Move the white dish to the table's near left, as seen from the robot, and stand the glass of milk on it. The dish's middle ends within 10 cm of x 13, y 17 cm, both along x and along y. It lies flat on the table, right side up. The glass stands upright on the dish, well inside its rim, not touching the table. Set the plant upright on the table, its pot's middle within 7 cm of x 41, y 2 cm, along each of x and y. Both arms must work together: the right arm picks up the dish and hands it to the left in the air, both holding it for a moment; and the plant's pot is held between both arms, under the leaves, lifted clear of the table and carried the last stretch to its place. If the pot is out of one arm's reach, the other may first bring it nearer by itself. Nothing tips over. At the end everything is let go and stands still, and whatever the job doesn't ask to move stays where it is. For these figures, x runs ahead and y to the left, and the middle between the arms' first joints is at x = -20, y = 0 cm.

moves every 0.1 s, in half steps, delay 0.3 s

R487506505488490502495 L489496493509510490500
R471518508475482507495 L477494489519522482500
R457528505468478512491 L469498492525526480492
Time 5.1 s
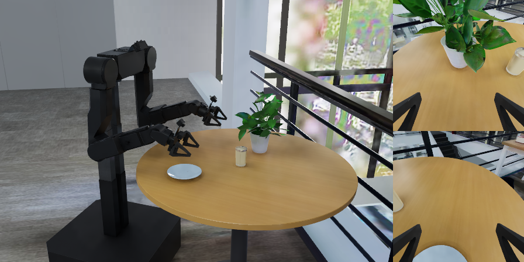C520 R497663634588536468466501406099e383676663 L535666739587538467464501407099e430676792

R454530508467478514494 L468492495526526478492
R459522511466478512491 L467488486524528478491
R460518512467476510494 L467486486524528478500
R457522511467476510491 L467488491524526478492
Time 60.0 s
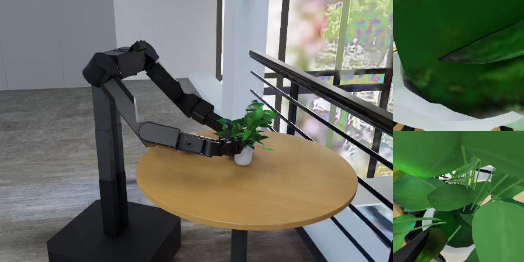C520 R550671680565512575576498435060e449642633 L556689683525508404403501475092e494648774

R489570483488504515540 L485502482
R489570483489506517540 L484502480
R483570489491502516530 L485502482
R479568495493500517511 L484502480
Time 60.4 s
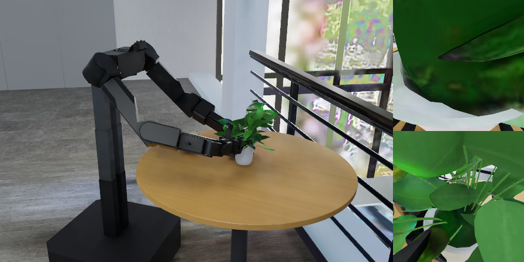C520 R551671679565511575576497435063e449642634 L556689683526507404403501474092e495647773

R479568495493500517500 L484502480
R480566497493500515500 L485502482
R480566497493500515500 L485502482
R480566497491500516500 L485502482
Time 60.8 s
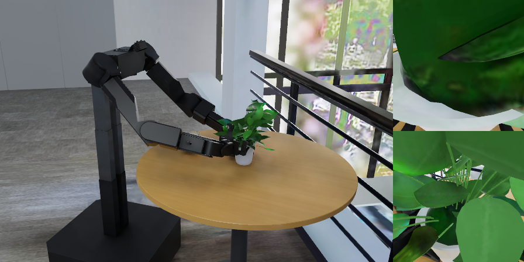C520 R552671678567512574574497433098e450641634 L556689683525507403403501475092e495646773

R480564497491500516500 L487500481498504501514
R480564497493500515500 L485502482498504501509
R480564497493500515500 L485502482498504501508
R482564496493502515500 L493494492
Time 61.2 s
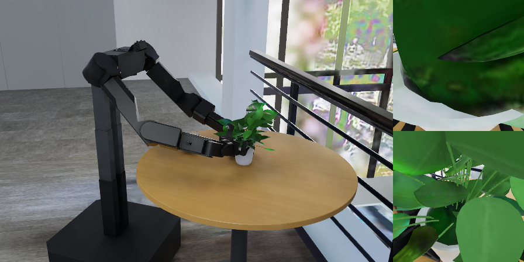C520 R552672678567512574574497433098e450641634 L556689683525507403403501475092e495646773

R483564493492502513500 L496496495
R483562495492502513500 L496496495
R483562495492502513500 L496496495
R483562493493502515500 L496498495
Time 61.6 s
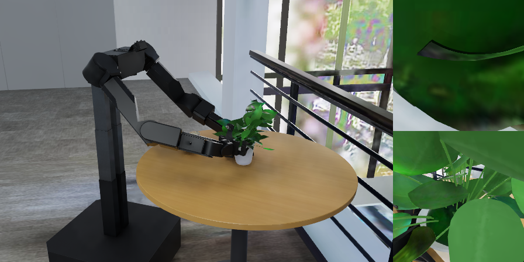C520 R551672678566512574575497434099e450641634 L555690682524507403403501476100e495646772

R483562493493502515500 L496498495
R483562493492502513500 L496498495
R485562493492504513500 L499498496
R485562493492504513500 L499498496
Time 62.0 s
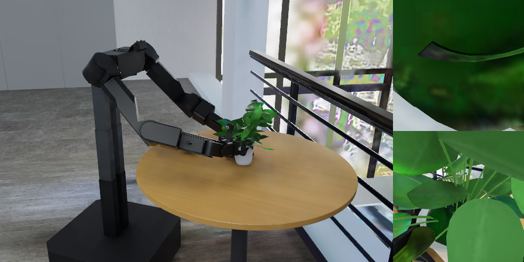C520 R551672678565512575575497434099e450641634 L555690682524507403403501476101e495646772

R483562495492502513500 L497498497
R483562493492502513500 L497498497
R483562493492502513500
R483562493492502513500
R483562493492502513500
R485562493492502513500
R485562493492502513500
R485562493493504515500
R500500500500500500500 L500500500
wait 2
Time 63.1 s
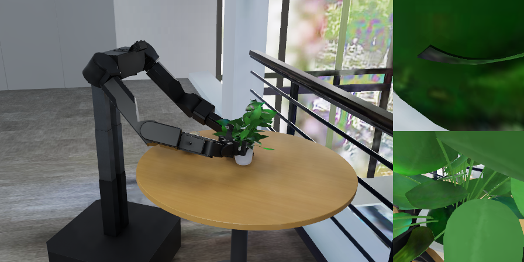C520 R551672678565512575576497434100e450641634 L555689681524507403403501476101e495646772

R501506497 L503502503
R501506497 L504502505
R501504497 L504502505
R497498491 L504502505
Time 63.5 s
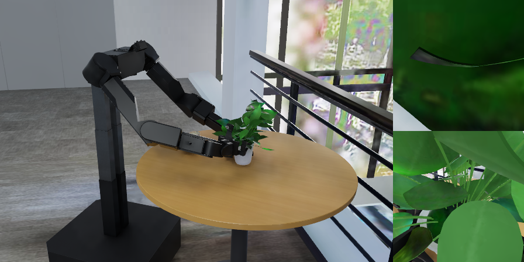C520 R551672679565512575576498435100e450641634 L554689681523507403403501477101e495646771

R490492484 L503502503
R473494467 L503502503
R456502448 L504502505
R457510439501504502500 L509500507
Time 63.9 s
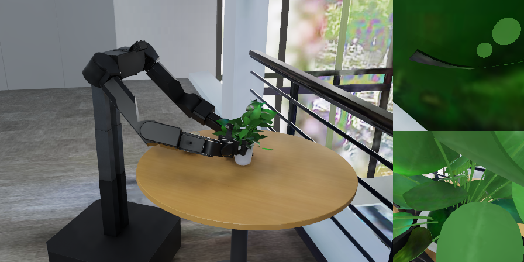C520 R551672679564513575576497435100e449642633 L554689681523506403403500477101e495646771

R467506450499504503500 L510500509
R478496470 L510500509
R484494480502502499500 L507500508
R486500479 L507500508
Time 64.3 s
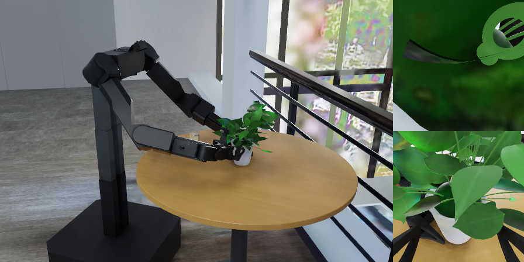C520 R543676671565517574575498434100e442644629 L554689680522507403403500478101e495646771

R489498481502502499500 L507500508
R491500482500502500500 L504498505
R494496483 L501502504
R493498486500502500500
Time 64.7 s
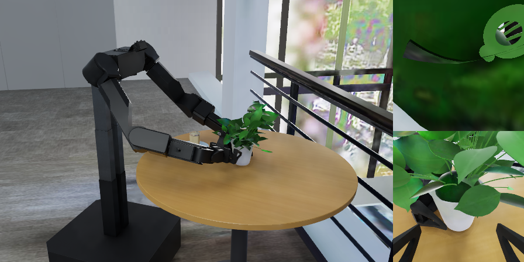C520 R540679668565520573575499434100e439645627 L553689680522507403403500478101e495646771

R490500484
R490496484500502500500
R495492487
R500484489
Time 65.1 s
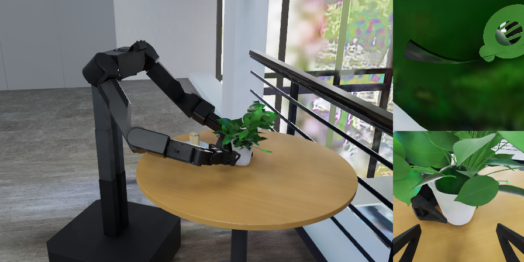C520 R539681666565521573575500434100e437646626 L553689680522507403403500478101e495646771

R504482492
R504482492
R504484492
R504484492
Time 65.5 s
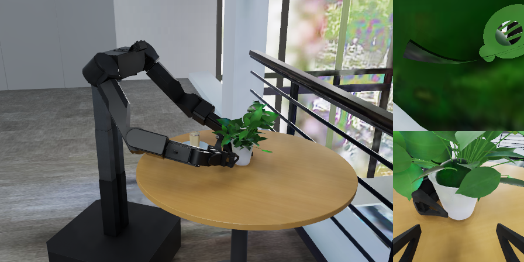C520 R537682666565523572575500433100e436646625 L553689680522507403403500478101e495646771

R502488493
R502490495
R501494497
hold
hold
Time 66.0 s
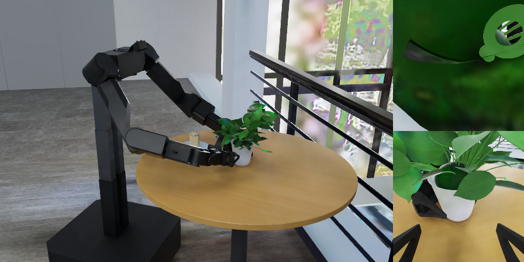C520 R538681665566522572574500433100e436646625 L553689680522507403403500478101e495646771

R519498523502498499500 L503500501500500500472
R534498541 L501500502500500500472
R536506546502498499500 L500502500502500499481
R537500550 L500502500500500500481
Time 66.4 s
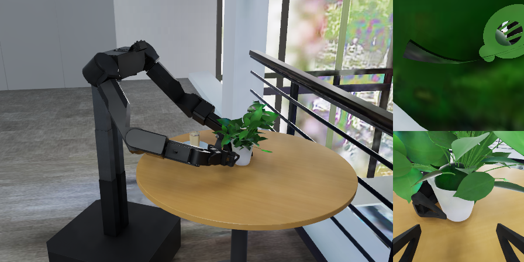C520 R538680665566521572574500433100e437646625 L554689680522507403403500478097e495646771

R529508534 L501498502500500500481
R526510525
R522508526
R516506522
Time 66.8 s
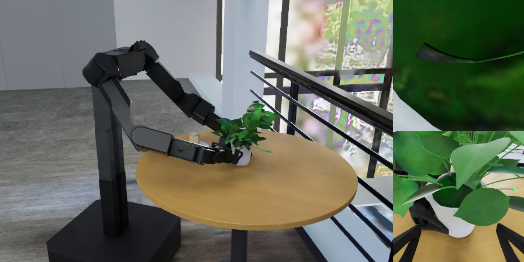C520 R543680672566518573574500433100e442646629 L554690680523507403403501477093e495646771

R513504519
R514504516
R517504517
R516502522
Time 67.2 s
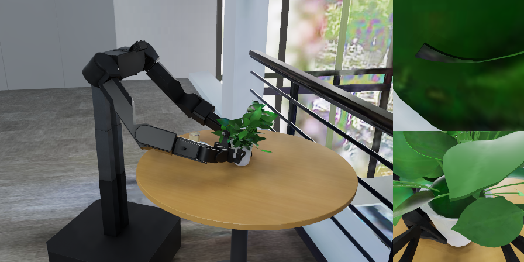C520 R546680675566518573574501433100e445645632 L554690680523507403403501477093e495646771

R513502519
R510504516
R511504513
R510502511496498501495
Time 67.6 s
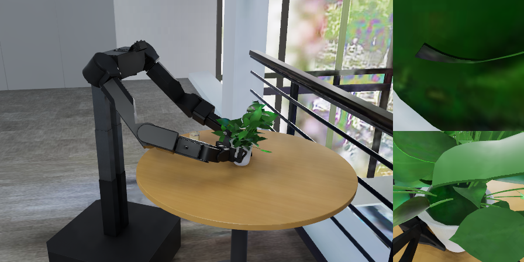C520 R548680676566518573574501433100e447644633 L554690680523507403403501477093e495646771

R509502512496498501495
R505502509496498501492
R505504509498498501492
R505502509498498501492
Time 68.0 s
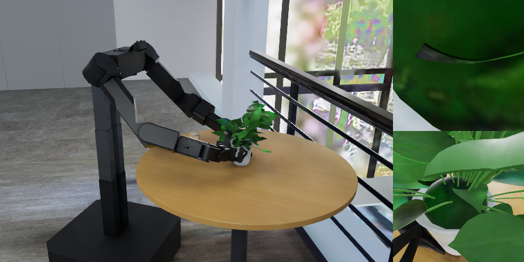C520 R548680677566519573574501433097e448643634 L554689680522507403403501478093e495646771

R508504505496500501492
R508498504498500501492
R506498500498502501492 L498500494
R505498496500502500492 L495500493
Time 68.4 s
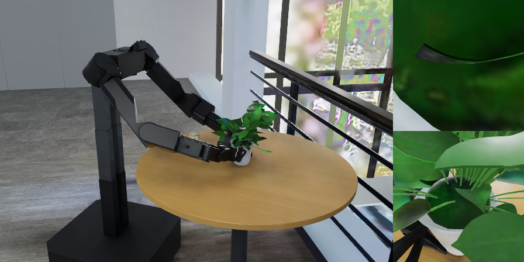C520 R548681678565519574575501434086e448643634 L554689681523507403403501477093e495646771

R504496499499500498492 L495500491
R504498499500500500492 L495500493
R504496499500500500492 L494502494
R504494499501502497492 L497502497
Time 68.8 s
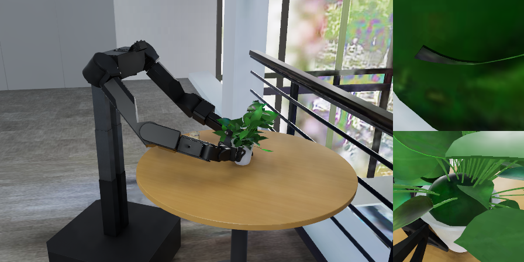C520 R548681679564520574575501434077e449643635 L555689682524507403403501476093e495646772

R504494499501502497492 L496502495
R504492501501500497492 L494502494
R502492499501500497492 L491502493
R504492499502500499492 L491502493
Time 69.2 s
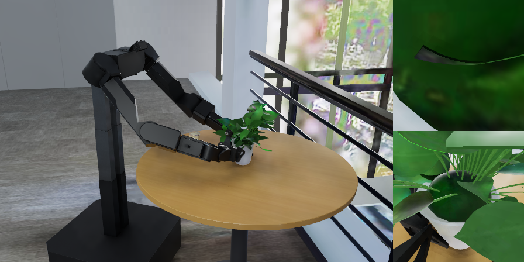C520 R548682679564521574575501434069e449643635 L556689682524508403403501476093e495646772

R504490501501500497492 L491502493
R504490501501500497492 L490502491
R504490501501502497492 L490502491
R504488501501502497492 L490502489
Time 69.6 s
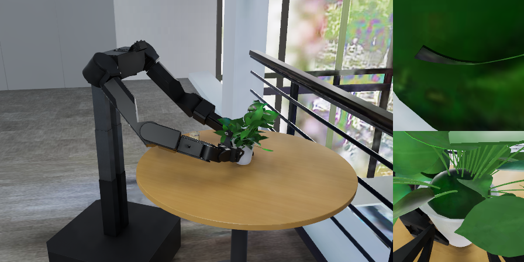C520 R548682678564521574575501434062e449643635 L556689682525508403403501475093e496646772

R505488502501500497492 L488502490
R505488502503500497492 L487502488
R505488502503500497492 L486502486
R505486502501500497492 L487502488
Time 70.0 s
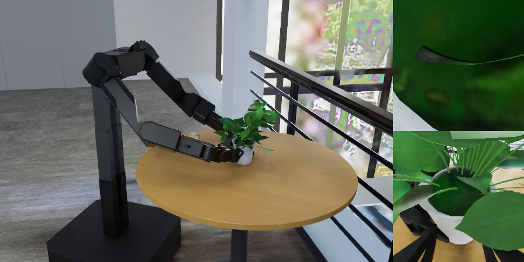C520 R548683678564522574575501434054e449643635 L557689683525508404403502475093e496646772

R505486502501500496492 L486502486
R506484504502500495492 L486502486
R505486502501500497492 L486502486
R505484502501500497492 L484502485
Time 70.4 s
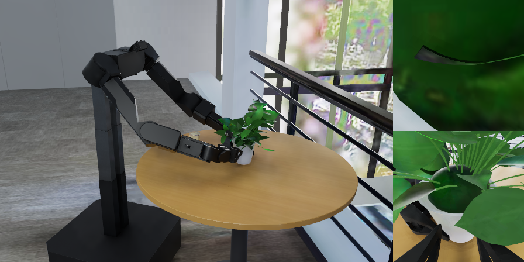C520 R548683678564522574575501434043e449643635 L557689683525508404403501475093e496646772

R506484504502500495492 L484502485
R506482504502502495492 L484502485
R506484504502500495492 L484502485
R506482504504500494492 L481502483
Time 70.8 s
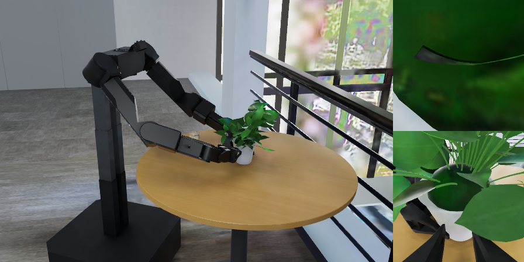C520 R548683678564523574575501434033e449643635 L557689683526508404403502474093e496646772

R505486502503500497492 L481502482
R506484504503500497492 L481502482
R506484504503500497492 L481502482
R506484504503500497492 L480502480
